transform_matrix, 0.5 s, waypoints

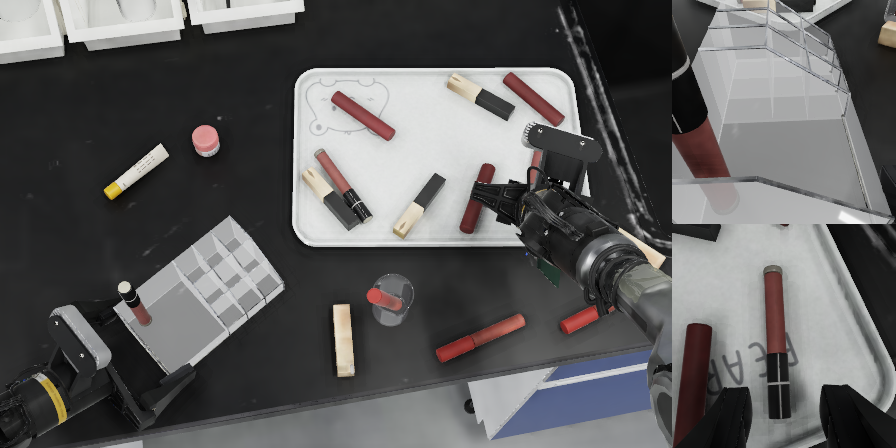R 387 -301 67, 48 -23 -84, -45 -89 -1, 32. L 312 167 27, 48 -78 -41, -85 -52 1, 93. Camera 0 8 968, 41 -7 -91, -17 -99 0
right matrix: 0.754 -0.447 0.482 0.387 -0.382 -0.895 -0.232 -0.301 0.535 -0.009 -0.845 0.067; gripper: 0.032
left matrix: 0.224 -0.851 0.475 0.312 -0.347 -0.525 -0.777 0.167 0.911 0.009 -0.413 0.027; gripper: 0.093

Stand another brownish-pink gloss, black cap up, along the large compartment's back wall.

right matrix: 0.746 -0.422 0.515 0.389 -0.369 -0.906 -0.209 -0.296 0.554 -0.034 -0.832 0.057
left matrix: 0.224 -0.851 0.475 0.312 -0.347 -0.526 -0.777 0.167 0.911 0.010 -0.413 0.027; gripper: 0.083
